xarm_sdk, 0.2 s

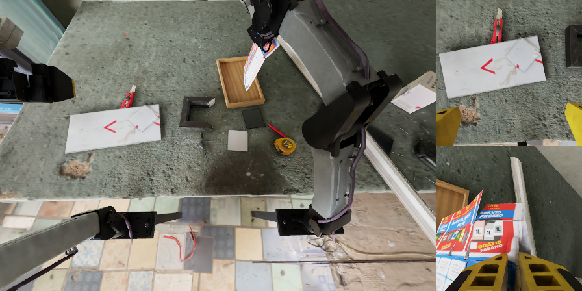R 578 -183 254, 75 -35 -56, 14 -74 65, 9. L 276 350 316, 52 0 -86, 0 -100 0, 94. Camera 44 -3 561, 39 -1 -92, -2 -100 1
right.set_servo_cartesian([578.5, -183.3, 253.6, 130.5, -30.8, 41.3])
right.set_gripper_position(77)
left.set_servo_cartesian([275.8, 350.1, 316.5, -179.9, -31.0, -0.2])
left.set_gripper_position(850)

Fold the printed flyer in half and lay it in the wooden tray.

right.set_servo_cartesian([578.6, -183.1, 256.0, 130.2, -31.7, 41.7])
right.set_gripper_position(0)
